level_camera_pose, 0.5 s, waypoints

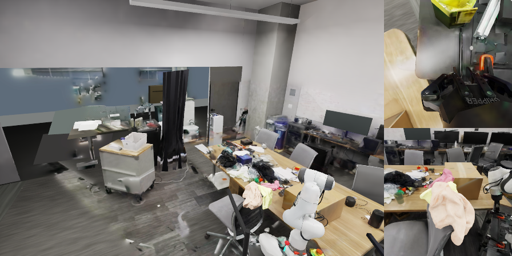R 949 1425 1178, -1 94 -33, -100 -1 -1, 29. Camera 1526, 0 33 94, 100 0 0
R737856544499594467400499499029

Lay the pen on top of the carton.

R737857544500594467400499498029
